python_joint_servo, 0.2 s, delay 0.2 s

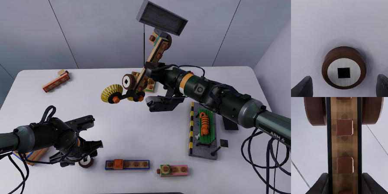R joints 26 87 -51 -48 -17 -103, 392 -62 283, 73 62 -30, -39 73 57, 31. L joints -32 92 -35 3 37 -55, 184 183 48, 0 0 -100, 31 -95 0, 66. Camera 2 -33 704, 55 -1 -83, -2 -100 0
right.servo_j([0.451, 1.525, -0.895, -0.835, -0.304, -1.802])
right.gripper.move(0.031)
left.servo_j([-0.564, 1.598, -0.610, 0.057, 0.651, -0.965])
left.gripper.move(0.066)

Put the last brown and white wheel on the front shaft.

right.gripper.move(0.000)
left.servo_j([-0.560, 1.664, -0.579, 0.072, 0.547, -0.980])
